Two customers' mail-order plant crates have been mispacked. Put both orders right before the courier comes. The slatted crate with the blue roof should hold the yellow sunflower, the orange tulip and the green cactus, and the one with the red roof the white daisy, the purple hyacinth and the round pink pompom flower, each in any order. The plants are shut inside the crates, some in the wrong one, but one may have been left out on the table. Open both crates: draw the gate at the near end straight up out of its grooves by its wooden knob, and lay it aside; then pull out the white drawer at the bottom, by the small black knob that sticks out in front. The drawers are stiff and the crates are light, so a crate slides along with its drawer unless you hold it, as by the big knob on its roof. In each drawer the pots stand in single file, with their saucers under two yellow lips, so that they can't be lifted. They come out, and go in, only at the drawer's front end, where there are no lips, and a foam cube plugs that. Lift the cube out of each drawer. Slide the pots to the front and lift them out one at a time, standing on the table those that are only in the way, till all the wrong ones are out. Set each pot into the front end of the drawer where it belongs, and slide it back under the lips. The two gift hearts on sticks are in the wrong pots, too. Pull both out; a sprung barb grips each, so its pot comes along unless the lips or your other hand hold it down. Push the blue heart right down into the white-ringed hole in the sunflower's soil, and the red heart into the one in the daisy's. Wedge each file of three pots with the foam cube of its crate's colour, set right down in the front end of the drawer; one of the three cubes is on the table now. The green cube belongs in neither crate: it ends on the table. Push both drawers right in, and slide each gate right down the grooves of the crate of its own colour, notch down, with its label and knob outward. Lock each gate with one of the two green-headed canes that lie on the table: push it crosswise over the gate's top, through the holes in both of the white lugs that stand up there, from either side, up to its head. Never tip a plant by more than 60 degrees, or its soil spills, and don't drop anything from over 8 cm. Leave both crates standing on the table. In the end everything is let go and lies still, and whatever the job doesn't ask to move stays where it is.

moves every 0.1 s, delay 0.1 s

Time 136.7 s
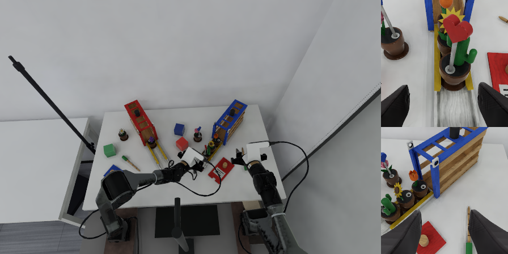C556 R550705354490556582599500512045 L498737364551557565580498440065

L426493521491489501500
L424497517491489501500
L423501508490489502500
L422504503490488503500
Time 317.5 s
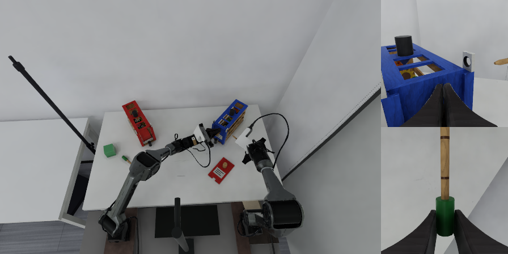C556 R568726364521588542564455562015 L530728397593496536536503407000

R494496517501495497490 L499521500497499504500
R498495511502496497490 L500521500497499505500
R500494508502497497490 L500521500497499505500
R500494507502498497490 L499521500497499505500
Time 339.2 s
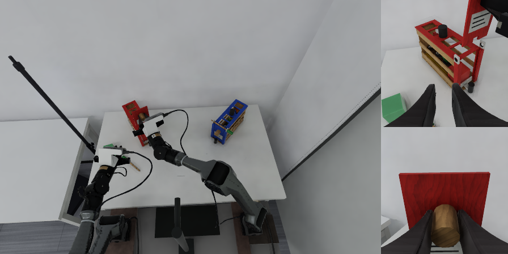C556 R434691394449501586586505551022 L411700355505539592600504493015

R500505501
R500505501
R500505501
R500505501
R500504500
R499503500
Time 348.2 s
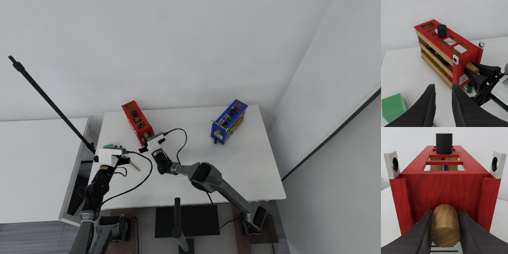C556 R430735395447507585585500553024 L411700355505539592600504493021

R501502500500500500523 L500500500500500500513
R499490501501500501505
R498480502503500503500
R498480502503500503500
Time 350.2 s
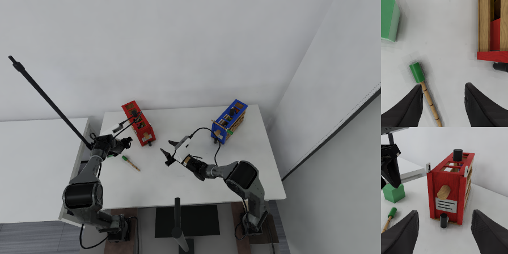C556 R460719369421513560561501579050 L404735371501595532581480555040

R471519530495481501500 L481526496474479497500
R458519541499487503500 L487515494480485497500
R452521545501493504500 L492507492484490497500
R456520540501498505500 L496497489490495498500
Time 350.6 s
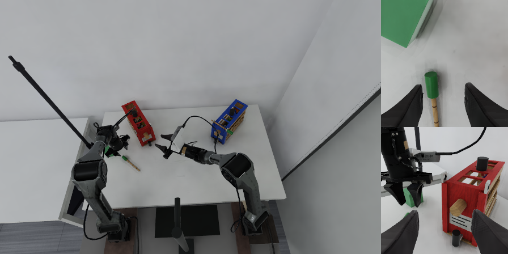C556 R450719378410510542542501591050 L399747373501600508565493576040

R461518536501500506500 L499490487493498499500
R471518525499501505500 L501486486495500500500
R478518518498501504500 L502485487496500500500
R488517510496502503500 L502486487497500500500
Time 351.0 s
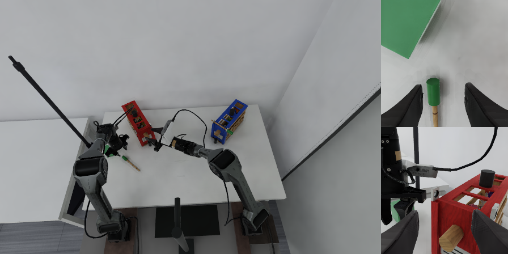C556 R437721388408502539539496592050 L398748374502600504562496578040

R494514506495502502500 L502486486497500500500
R498512504494502502500 L502487488
R499511504495502502500 L501491490
R500511503495503502500 L500497493
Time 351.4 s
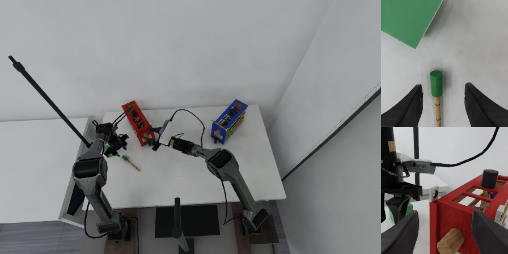C556 R435722389407501538538496592050 L398745372502600503562496578040

R500511504495503502500 L500500496
R500509503495503502500 L500501497
R500505502497502501500 L500502498
R501502501
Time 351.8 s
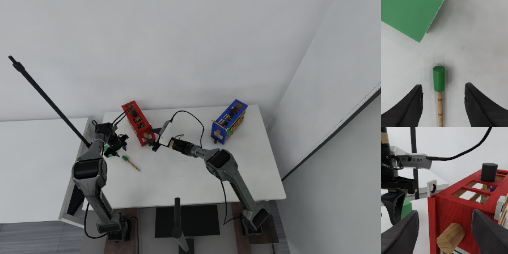C556 R434724389408501540540499592050 L398745371503600502562497578040

hold
hold
hold
hold
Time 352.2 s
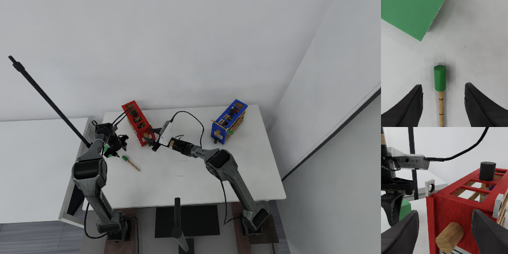C556 R435725390408501540540500592050 L398745371503600501562497579040

hold
hold
hold
R494500504500500500460 L501509497500501500500
R487501507500500500460 L503518494500502500500
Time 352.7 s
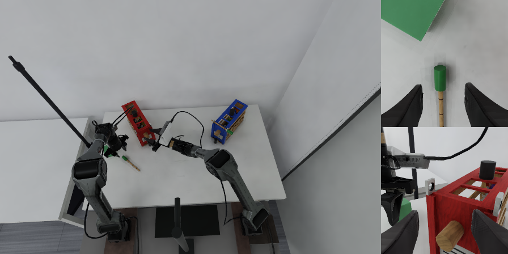C556 R435725390409501540540500592043 L398745370503600501562498579040

R483502510500500500464 L503527495
R482502510500499500484 L503532499
R488502507 L503530501
R494500503 L503527501
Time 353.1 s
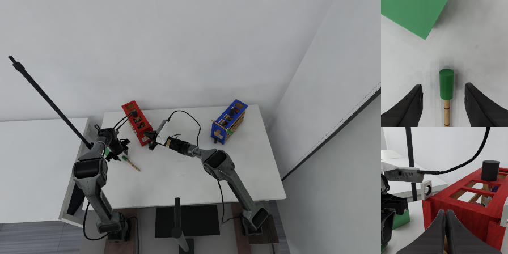C556 R430726392409501540540502591000 L399752368502600501562498578040

R497499501 L503517501
R498497500 L503509502
R498497500 L503505502
R498497500 L502503501
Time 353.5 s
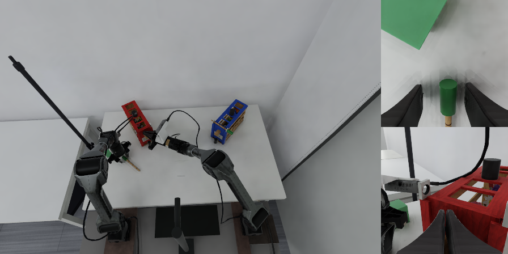C556 R429727393408501540540502592000 L399757368502600501562498578040

R499497500 L502503501
L502503501
L502503501
L502502501
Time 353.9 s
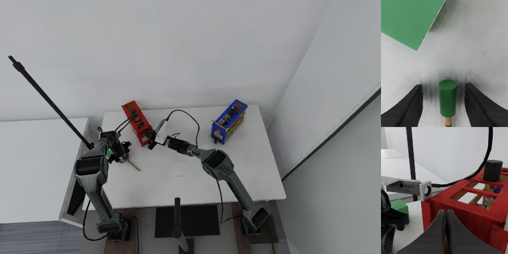C556 R429726393408501540540501592000 L399758368502600501563498578040

hold
hold
hold
hold
R500503500 L500500500500500500461
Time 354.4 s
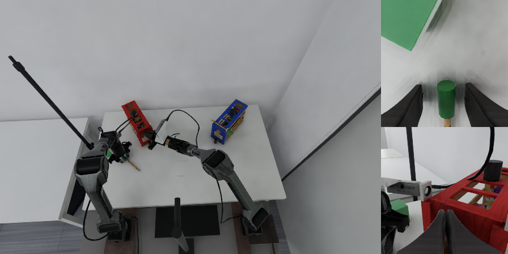C556 R429726393408501540540501592000 L399758368502600501564498577040

R500508501 L500500500500500500461
R500512501 L500500500500500500476
R500514501 L500500500500500500486
R500514500 L499490500500500500486
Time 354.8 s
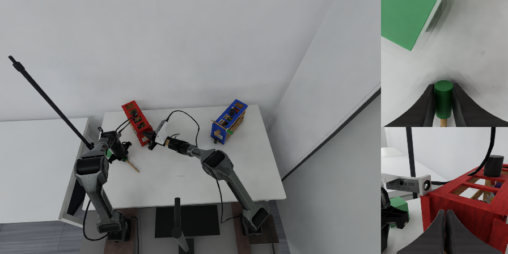C556 R429728393408502539539501592000 L399758368502600501564498577015

R500517500 L499480500500500500486
R501520501 L499464502504499500490
R501524501 L498451503508497499490
R501524501498501498500 L497436504519493498490
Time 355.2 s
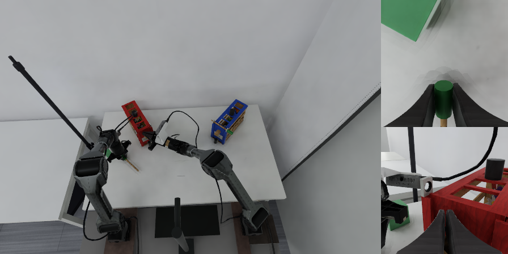C556 R428728393408498539539500592000 L399753368502600502564497577015

R502524501498502497500 L497427504528489497490
R502524501497502496500 L496420499536486496490
R502524501497502496500 L496418496540484496490
R502524501496501496500 L495418491542483495490
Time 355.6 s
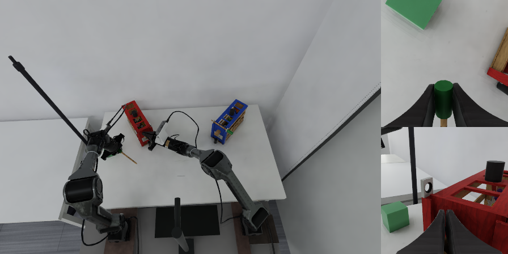C556 R428728393408496539539499592000 L400730367503595531556472578015

R502524501496501496500 L495418488544483495490
R502523501497501496500 L498424489545484493490
R502523501497501496500 L502428492545485491490
R502522501497501496500 L503435496545485487490
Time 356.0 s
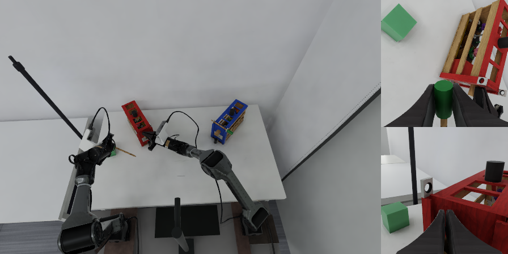C556 R428728393408496539539500592000 L401706361499571570542437565015

R502522500497501495500 L503439499545484484490
R502522501497501495500 L498447503543483480490
R502522501497501495500 L495452504541482477490
R502522500497501495500 L484464503537479474490
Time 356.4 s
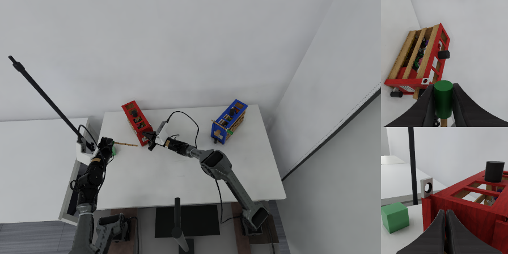C556 R428728393408495539539500592000 L406691358497535594521409535015

R502522500497501495500 L476473501534477471490
R502522501497501495500 L461494497527471472490
R502522501497501495500 L451511494521466473490
R502522501496501495500 L449535502505466485490
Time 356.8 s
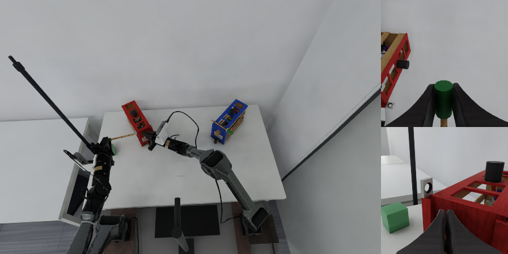C556 R428728393408495539539500592000 L403688358482507598484401504015

R502522501497501495500 L454552511492469495490
R502522501497501495500 L466562521481478505490
R502522500497501495500 L476563525477485509490
R502522501497501495500 L485552525480492510490
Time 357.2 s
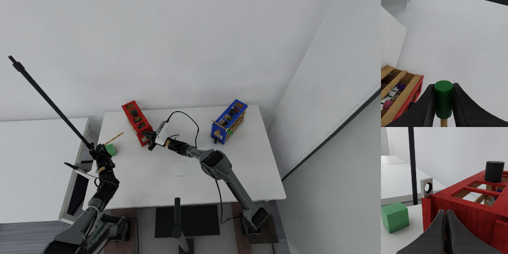C556 R428728393408495539539500592000 L391707360456522587471405509015

R502522501497501495500 L490538524485495510490
R502522500496501495500 L497518524493498509490
R502522501496501495500 L504506525497501509490
R502522501497501495500 L507497524500503508490
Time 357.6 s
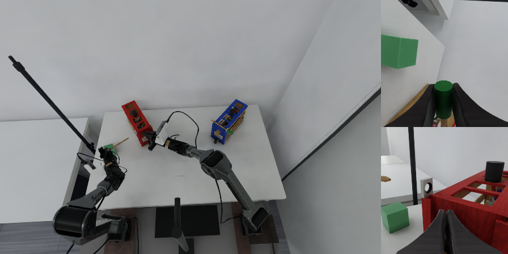C556 R428728393408495539539500592000 L390724365452539579472408529015

R502522500496501495500 L509493524502503508490
R502522500496501495500 L505490518503502507490
R502522501497501495500 L501489513504501507490
R502522501497501495500 L496487510504500507490
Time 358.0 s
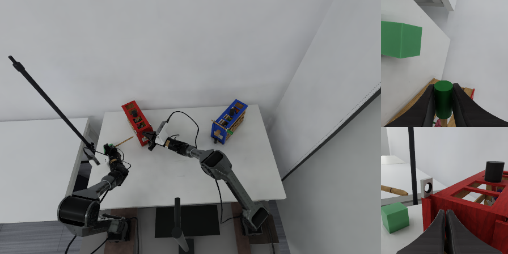C556 R428728393408495539539500592000 L394726369455541579474409532015

R502522501496501495500 L495487509504500507490
R502522501496501495500 L495487509504500507490
R502522500497501495500 L495487509504500507490
R502522500497501495500 L495488507504499506490
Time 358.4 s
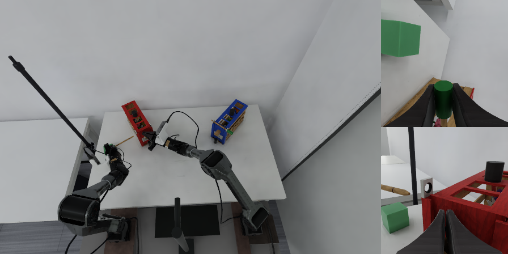C556 R428728393408495539539500592000 L394726370455540580475409532015

R502522501496501495500 L496491505503499505490
R502522501496501495500 L497495502502499503490
R502522501497501495500 L499498501
R502522501496501495500
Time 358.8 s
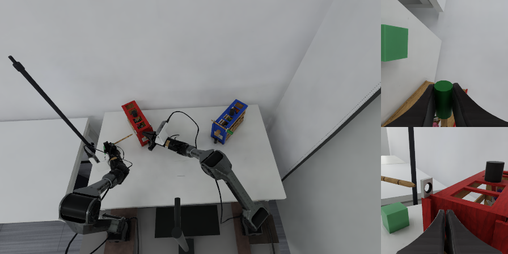C556 R428728393408495539539500592000 L392724371452536580479407529015

R502522500496501495500
R502522500496501495500
R502522501496501495500 L501500502
R502522500497501495500 L502500504
R502522500496501495500 L502500503
R502522501496501495500 L502500502
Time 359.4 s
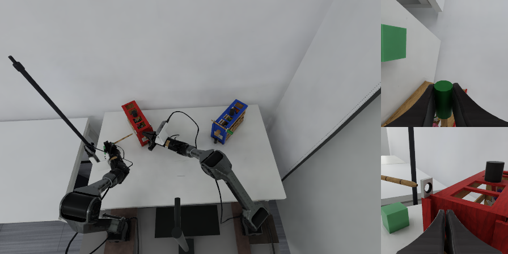C556 R428728393408495539539500592000 L393724372452535580480406529015

R502522500496501495500
R502522501496501495500
R502522500496501495500
R502522501496501495500
R502522501496501495500
R502522501496501495500
R502522501497501495500
R502522501496501495500
R502522501496501495500 L501500501500501500490
R502522500497501495500 L503500502
R502522501496501495500 L505500504
R502522501496501495500 L507500506500502500490
